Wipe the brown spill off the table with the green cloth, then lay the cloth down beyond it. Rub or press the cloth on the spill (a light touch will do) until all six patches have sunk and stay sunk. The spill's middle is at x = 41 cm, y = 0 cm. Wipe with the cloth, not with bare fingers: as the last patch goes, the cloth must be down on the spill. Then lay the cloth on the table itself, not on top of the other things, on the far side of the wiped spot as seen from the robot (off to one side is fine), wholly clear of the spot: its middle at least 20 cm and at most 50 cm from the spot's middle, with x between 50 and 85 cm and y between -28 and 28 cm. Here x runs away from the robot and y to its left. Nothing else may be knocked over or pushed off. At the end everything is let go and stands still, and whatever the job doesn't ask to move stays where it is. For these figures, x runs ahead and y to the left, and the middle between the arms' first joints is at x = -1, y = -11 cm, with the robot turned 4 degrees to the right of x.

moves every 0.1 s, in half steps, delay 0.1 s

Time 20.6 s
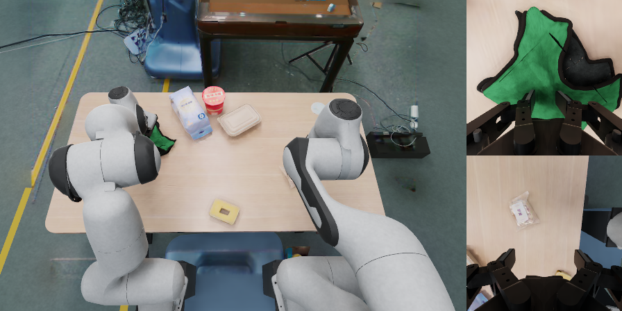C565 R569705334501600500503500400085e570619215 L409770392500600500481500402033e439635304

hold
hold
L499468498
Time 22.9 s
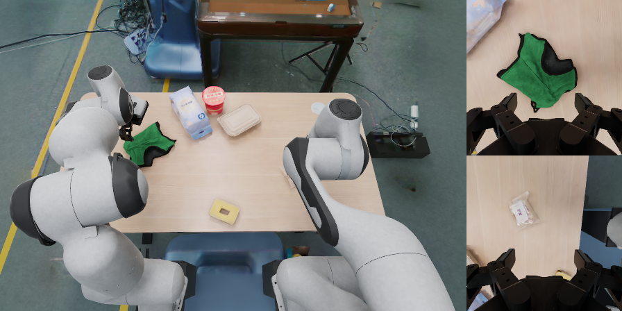C565 R569705334501600500503500400085e570619215 L410736384500600500481500402084e440619282

L498504504
L500504506
L500504506
L500504506
L500504506
L500504506
L500504506
L500504506
L500504506
L500502506
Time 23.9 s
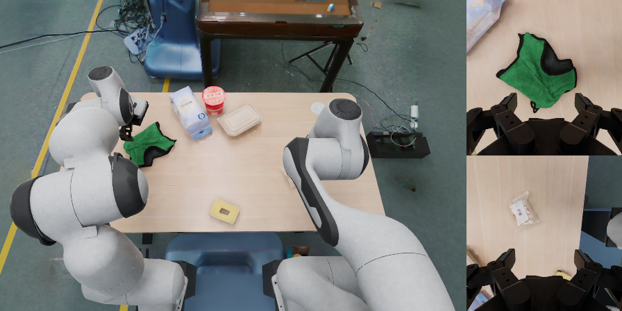C565 R569705334501600500503500400085e570619215 L410737384500600500481500402084e440619282

L498500504
L498500504
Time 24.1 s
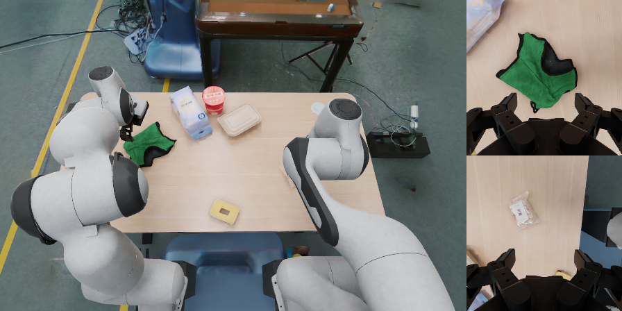C565 R569705334501600500503500400085e570619215 L410737384499600500480500402084e440620282

hold
hold
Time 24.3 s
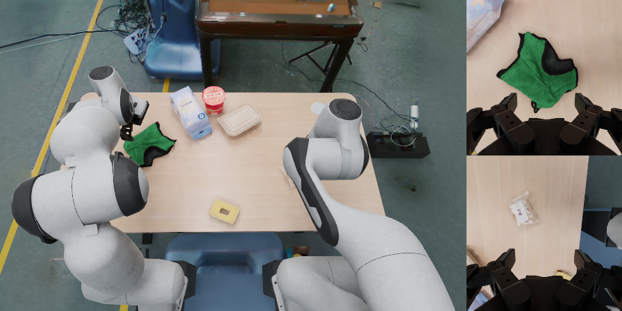C565 R569705334501600500503500400085e570619215 L410737384499600500480500402084e440620282

hold
hold
